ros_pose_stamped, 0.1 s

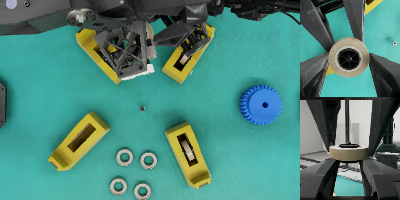R 123 28 233, -54 75 38, 81 59 -1, 23. L 119 36 258, 6 -24 -97, -96 -27 1, 47. Camera -1 13 722, 2 0 -100, 1 -100 0
right_pose: {position: {x: 0.1229, y: 0.0280, z: 0.2326}, orientation: {x: -0.255, y: -0.494, z: -0.375, w: 0.742}}
right_gripper: {position: 0.0227}
left_pose: {position: {x: 0.1187, y: 0.0355, z: 0.2585}, orientation: {x: 0.790, y: -0.600, z: 0.098, w: 0.079}}
left_gripper: {position: 0.0466}

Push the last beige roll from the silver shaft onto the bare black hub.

right_pose: {position: {x: 0.1214, y: 0.0278, z: 0.2322}, orientation: {x: -0.253, y: -0.494, z: -0.374, w: 0.743}}
right_gripper: {position: 0.0000}
left_pose: {position: {x: 0.1165, y: 0.0389, z: 0.2453}, orientation: {x: 0.791, y: -0.601, z: 0.093, w: 0.072}}
left_gripper: {position: 0.0013}
